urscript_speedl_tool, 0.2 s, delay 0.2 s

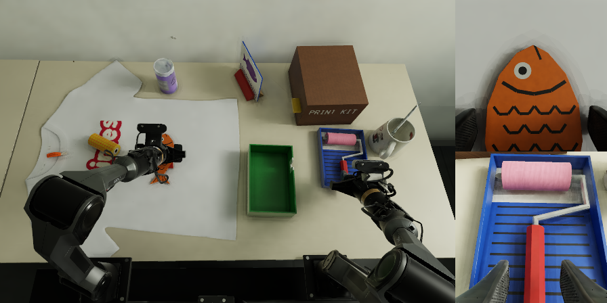R 386 798 268, 3 72 69, 100 0 -4, 43. L -184 856 364, 0 87 50, 100 0 0, 91. Camera 874, 3 92 39, 100 -3 0

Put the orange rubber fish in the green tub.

speedl(in_tool([-0.006, 0.004, 0.000, -0.02, -0.03, 0.01]), a=5) # right
rq_move(143) # right
speedl(in_tool([0.000, 0.000, 0.000, 0.00, 0.00, 0.00]), a=5) # left
rq_move(111) # left
